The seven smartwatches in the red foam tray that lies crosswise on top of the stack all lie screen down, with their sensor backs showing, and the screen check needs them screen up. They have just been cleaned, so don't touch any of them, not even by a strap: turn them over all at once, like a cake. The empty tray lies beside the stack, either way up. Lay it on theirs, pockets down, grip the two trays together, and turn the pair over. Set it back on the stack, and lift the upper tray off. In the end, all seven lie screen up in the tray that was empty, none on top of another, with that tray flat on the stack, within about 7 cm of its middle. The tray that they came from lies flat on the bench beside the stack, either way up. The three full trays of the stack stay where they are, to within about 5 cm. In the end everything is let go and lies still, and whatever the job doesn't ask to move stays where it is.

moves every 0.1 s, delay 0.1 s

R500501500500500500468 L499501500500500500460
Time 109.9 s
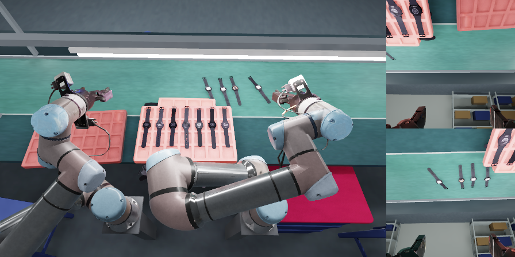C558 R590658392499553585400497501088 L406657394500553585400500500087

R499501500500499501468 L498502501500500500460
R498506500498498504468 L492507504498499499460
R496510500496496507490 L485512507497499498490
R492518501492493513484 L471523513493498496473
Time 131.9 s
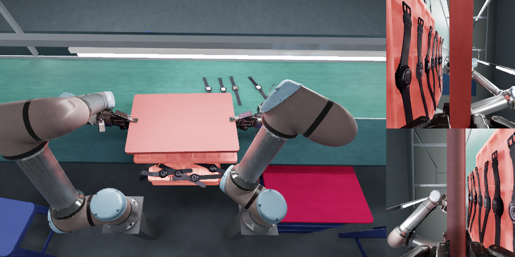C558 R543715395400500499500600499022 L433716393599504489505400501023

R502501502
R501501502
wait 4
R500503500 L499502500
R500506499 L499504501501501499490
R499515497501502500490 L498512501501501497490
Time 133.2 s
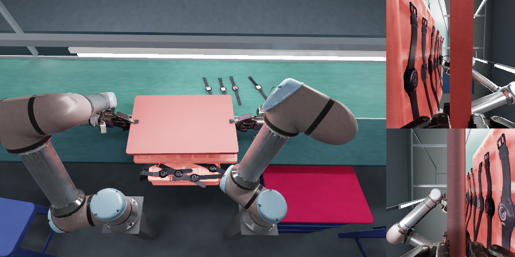C558 R543720395400500500500600500022 L434720394599501487502400500022

R499513498 L499509500500500499519
R499508499 L498506500500500499519
R499504499 L497506500500500500519
R499502499500501500476 L491510500500500500512
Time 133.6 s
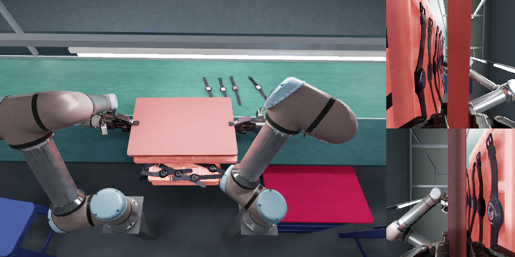C558 R543724395400500500500600500024 L433723394599500487500400500035

R499501499500500500476 L486515499
R499500499500500500476 L479517499
L473516499
L472515499
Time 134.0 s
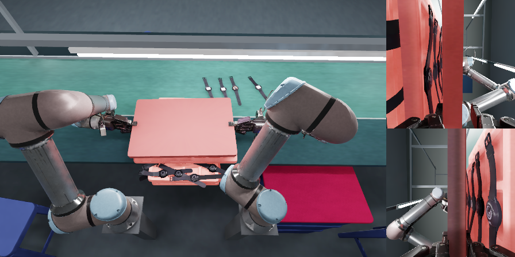C558 R543724394400500501500600500024 L430726394599500487500400500041

L472515500
R499498500500500496517 L479516501500499500540
R498497500500500493517 L486518502500499500540
R499499500500500487517 L493520502500499500540
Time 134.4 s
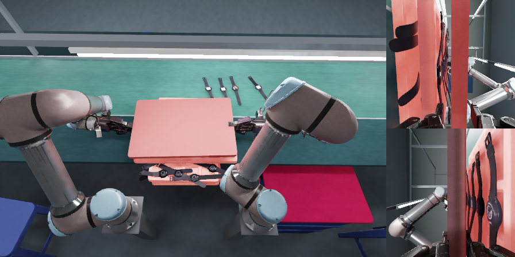C558 R543724394400501501501600500024 L424730394599500487500400500041

R501502500500500482517 L498521503500499500539
R508508500500500480511 L500518502500499500526
R514514500500500479500 L501515502500499500511
R523514501500500485500 L501510502
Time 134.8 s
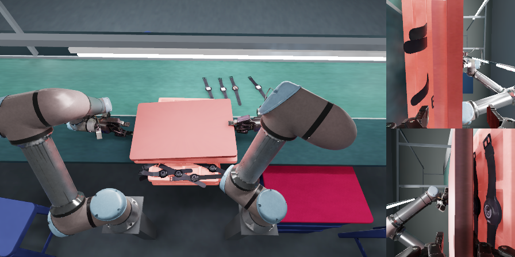C558 R543724394401514500514599500040 L423735395599500488500400500081

R530513502500501491500 L501506501
R532510502500500499500 L501503500
R531508502500500504500
R525512502500500509540
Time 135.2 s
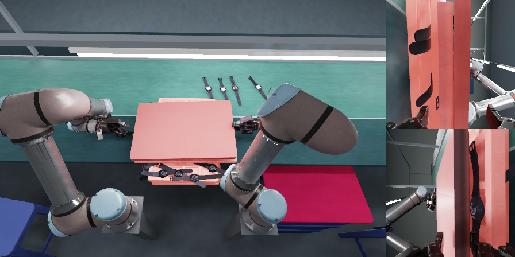C558 R549727394403522501522597500040 L423737395599500488500400500080

R518516502500500512540
R512522503500499515540
R508526503500499517539
R505524503500499516524
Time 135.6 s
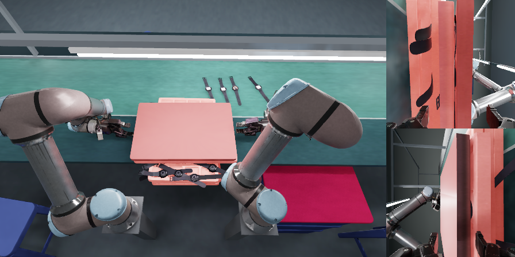C558 R554731394401513500513599500064 L423737395599500489500400500080

R504521503500499513509
R503514502500499509500
R502509502500500505500
R501505501
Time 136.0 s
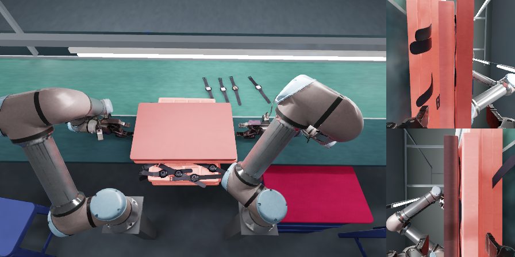C558 R555736395400502499502600500080 L423737395599500489500400500080

R501503501
R501502501
hold
hold
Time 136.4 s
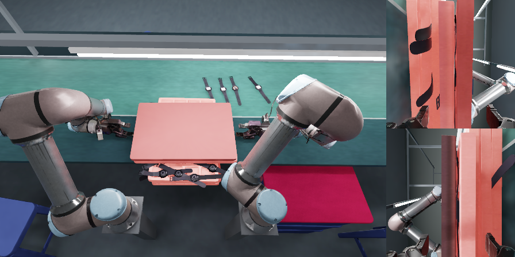C558 R555737395400500499500600500080 L423737395599500489500400500080

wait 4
R498500500 L502500500
R495500500 L504500500
R485499499 L514500499
R476499498 L524500497
R469500497 L531501496
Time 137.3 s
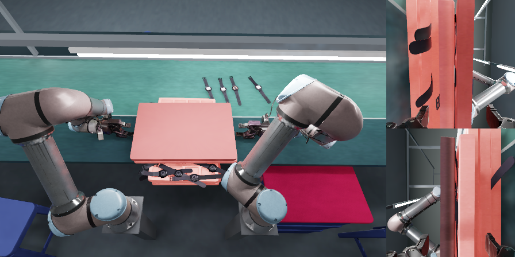C558 R554737395400500500500600500080 L425737395599500488500400500080

R465501497 L535502496
R470502497 L529503496
R476502498 L523503497
R484501498500500500460 L515502498500500500460
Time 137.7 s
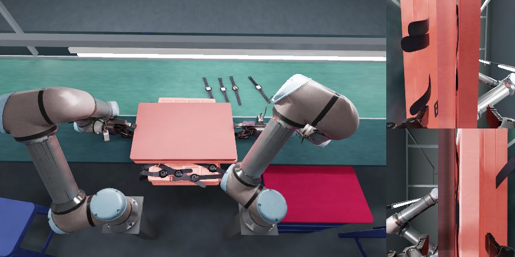C558 R547737395400500500500600500080 L432737394599500488500400500080

R490500499500500500460 L509501499500500500460
R495499499500500500460 L505500500500500500460
R497499499 L502500500
R498499499500499500460 L501499500500500500460
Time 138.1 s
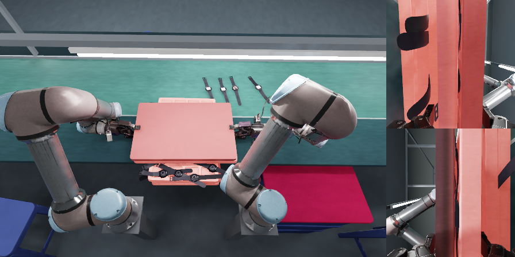C558 R544737395400500500500600500057 L435738394599500488500400500059

R499499498500499500460 L500499500500500500460
R499498498500499501460 L500499500500500500460
R499498498500499501460 L500499500500500500460
R499498498500500501460 L500499500500500500460
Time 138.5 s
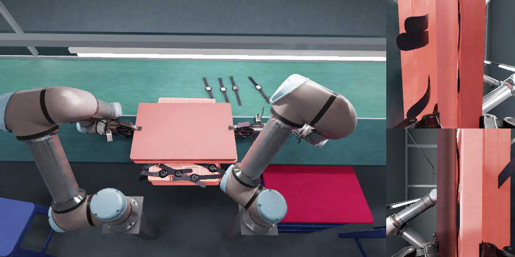C558 R544737395400500500500600500049 L435737394599500488500400500046

R499499499
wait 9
R499499499
R499499499
R499499499
R499499499
R499499499 L500499500
R499498499 L500498500
R499494498 L499495500
R499490498 L499491499
R494483496498499500490 L495484497499499500490
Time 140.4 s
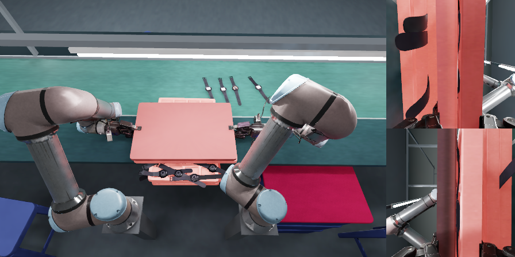C558 R544737395400500500500600501049 L435737394599500488500400500046

R490477494 L491478495498498500490
R477471487495499500490 L478472486496494499490
R465466480493499499490 L466468479494491499490
R448464471490498499490 L449466468491486499490
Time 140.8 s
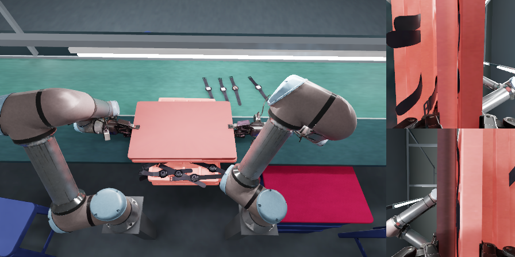C558 R542732394400500500500600499049 L433732392600500490500400501046

R434463463488498499490 L436466459488482500490
R425464456486498499490 L426467452486480501490
R420465452484498499490 L421469447484478501490
R420468448483498499490 L421472443482479501490
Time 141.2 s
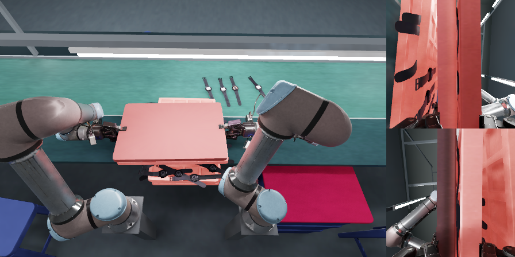C558 R527723386400501498501599490049 L418724384600500504499401510046

R421470446481498498490 L422474441481479502490
R425472444480498498490 L426476439479480502490
R428472442478498498490 L429477437478482502490
R433470440476498498490 L434474435475483503490
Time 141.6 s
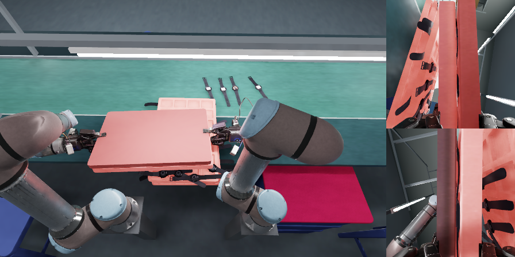C558 R508716374400502497502597475048 L399718371598503521498403525046

R437467437474498498490 L438472432473484503490
R443462434471499497490 L444467429470486503490
R448458432468499497490 L449463427467487503490
R455456433464499496490 L456462428463489503490
